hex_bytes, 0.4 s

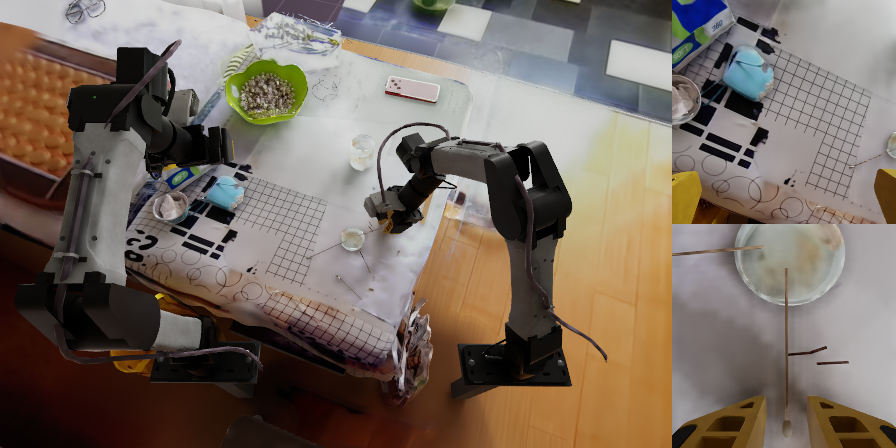R 118 833 478, -49 84 -23, -41 1 91, 20. L -248 560 463, 11 89 44, 99 -14 5, 85. Camera 849, 0 87 50, 100 0 0

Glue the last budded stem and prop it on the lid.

8CE87369970D7DE774C6A76E9D499574173569F351
